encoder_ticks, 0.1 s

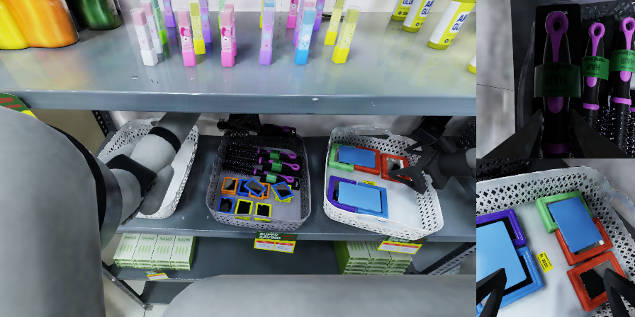R joints 37 58 53 -139 24 36 -54, 457 -338 129, 64 38 -67, 68 -69 26, 86. L joints -34 10 -21 -76 -26 12 -81, 633 6 104, 5 -60 -80, -99 10 -13, 24. Torso joints 709. Base. Camera 64 62 547, 70 0 -72, 0 -100 0
2468,2705,2646,466,2325,2453,1436,86,1657,2164,1807,1188,1754,2187,1130,24,709,0,0,2048

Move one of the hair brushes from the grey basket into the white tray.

2468,2705,2646,466,2325,2453,1436,87,1684,2242,1834,1080,1785,2300,1158,3,709,0,0,2048
